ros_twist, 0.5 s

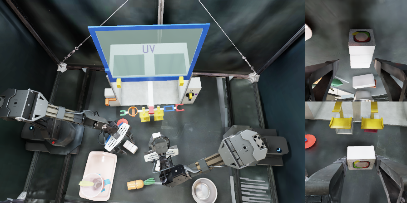R -3 -19 118, 87 22 -43, 25 -97 1, 37. L -48 118 47, -26 -42 -87, 85 -52 0, 56. Camera -192 -4 1000, 39 2 -92, 6 -100 1

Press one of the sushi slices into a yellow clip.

right_twist: {linear: {x: 0.071, y: -0.007, z: 0.009}, angular: {x: 0.00, y: -0.03, z: -0.24}}
right_gripper: {position: 0.000}
left_twist: {linear: {x: 0.013, y: 0.027, z: 0.054}, angular: {x: -0.30, y: -0.42, z: -0.39}}
left_gripper: {position: 0.062}
